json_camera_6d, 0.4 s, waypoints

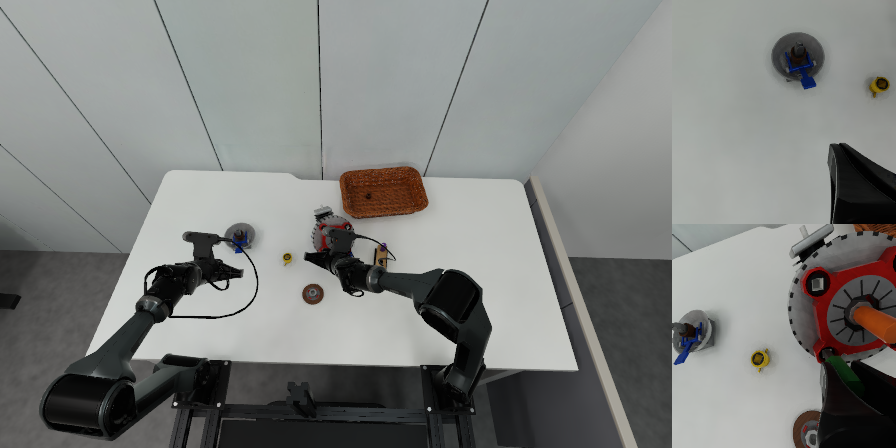R -23 88 994, -27 -14 95, 94 18 30, 18. L -308 114 911, 3 2 100, 99 10 -3, 0. Camera 1014, 2 -52 -85
{"right": {"position": [-0.023, 0.088, 0.994], "rotation": [0.211, -0.974, -0.081, 0.938, 0.179, 0.296], "gripper": 0.018}, "left": {"position": [-0.308, 0.114, 0.911], "rotation": [0.098, -0.995, 0.021, 0.995, 0.097, -0.033], "gripper": 0.000}}

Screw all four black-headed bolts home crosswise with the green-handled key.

{"right": {"position": [-0.009, 0.091, 0.961], "rotation": [-0.052, -0.986, -0.160, 0.961, -0.093, 0.259], "gripper": 0.000}, "left": {"position": [-0.308, 0.113, 0.911], "rotation": [0.099, -0.995, 0.020, 0.995, 0.099, -0.032], "gripper": 0.000}}
